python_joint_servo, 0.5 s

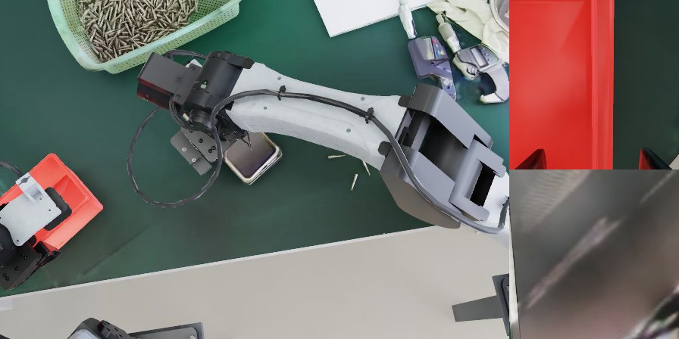R joints 57 145 129 -62 6 22, 312 130 21, 20 11 -97, 56 -83 2, 98. L joints 41 77 45 -57 15 96, 182 409 59, 18 -18 -97, -82 -57 -4, 46. Camera -3 20 839, 29 9 -95, -14 -98 -13
right.servo_j([0.989, 2.538, 2.247, -1.075, 0.106, 0.381])
right.gripper.move(0.098)
left.servo_j([0.710, 1.341, 0.778, -0.991, 0.257, 1.676])
left.gripper.move(0.046)

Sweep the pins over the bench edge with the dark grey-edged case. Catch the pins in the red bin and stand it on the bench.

right.servo_j([0.980, 2.525, 2.223, -1.057, 0.092, 0.384])
left.servo_j([0.704, 1.341, 0.778, -0.991, 0.240, 1.663])
